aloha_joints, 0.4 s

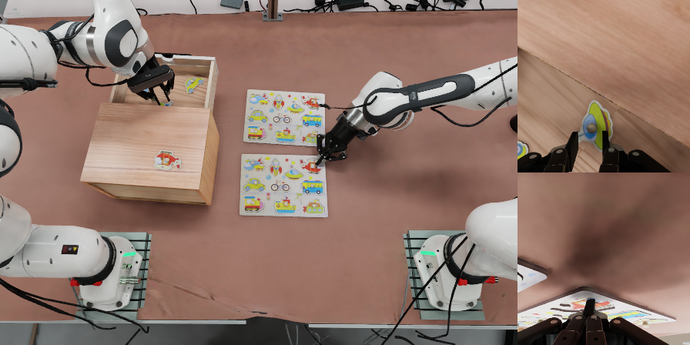R joints -33 60 57 -128 -6 142 69, 323 -153 17, -54 54 -64, -71 -70 1, 0. L joints 0 11 -14 -122 -6 123 142, 495 368 163, -20 -8 -98, -44 90 2, 30. Camera -52 39 1041, 31 2 -95, 0 -100 -2
[-0.006, 0.194, -0.246, -2.129, -0.100, 2.146, 2.476, 0.34, -0.573, 1.045, 0.998, -2.238, -0.109, 2.481, 1.198, 0.00]

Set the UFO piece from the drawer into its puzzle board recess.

[-0.002, 0.182, -0.254, -2.154, -0.116, 2.163, 2.519, 0.33, -0.527, 1.091, 0.959, -2.193, -0.120, 2.502, 1.188, 0.00]
